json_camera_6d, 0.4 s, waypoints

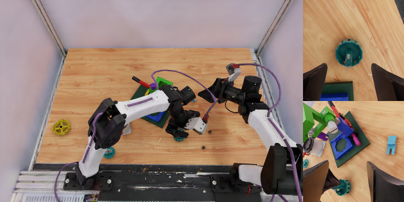R 229 -37 908, -69 -38 61, 70 -12 71, 64. L 129 124 934, 43 67 61, -53 73 -43, 73. Camera 954, -2 -52 -86
{"right": {"position": [0.229, -0.037, 0.908], "rotation": [0.198, -0.916, -0.350, 0.697, -0.120, 0.707], "gripper": 0.064}, "left": {"position": [0.129, 0.124, 0.934], "rotation": [0.729, 0.138, -0.671, -0.532, 0.730, -0.428], "gripper": 0.073}}

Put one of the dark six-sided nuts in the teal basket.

{"right": {"position": [0.250, 0.030, 0.962], "rotation": [0.420, -0.889, 0.181, 0.812, 0.458, 0.362], "gripper": 0.066}, "left": {"position": [0.029, 0.073, 0.866], "rotation": [0.656, 0.459, -0.599, -0.611, 0.789, -0.064], "gripper": 0.074}}
